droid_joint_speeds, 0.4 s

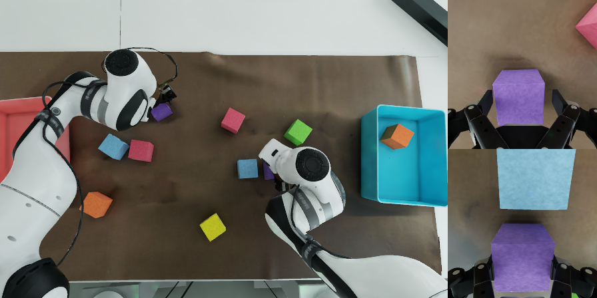R joints 16 10 6 -128 -3 141 -68, 500 -184 48, 1 0 -100, 100 8 1, 61. L joints -2 44 -23 -76 18 117 125, 712 220 48, -1 0 -100, -52 86 1, 87. Camera 461 16 899, 13 -3 -99, 0 -100 3

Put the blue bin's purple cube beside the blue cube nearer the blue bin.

[0.00, 0.00, 0.00, 0.00, 0.00, 0.00, 0.00, 0.76, 0.00, 0.01, 0.00, 0.01, -0.01, -0.01, 0.00, 0.00]
